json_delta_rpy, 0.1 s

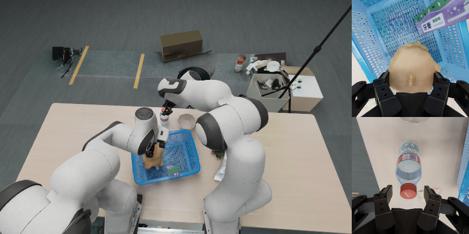R 520 75 167, -1 49 -87, -100 -1 1, 55. L 259 112 185, 0 0 -100, -99 11 0, 64. Camera -158 -36 1143, 54 4 -84, 5 -100 -1

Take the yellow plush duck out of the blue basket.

{"right": {"position": {"x": -0.5, "y": -0.1, "z": 2.9}, "grip": 0.70}, "left": {"grip": 0.50}}
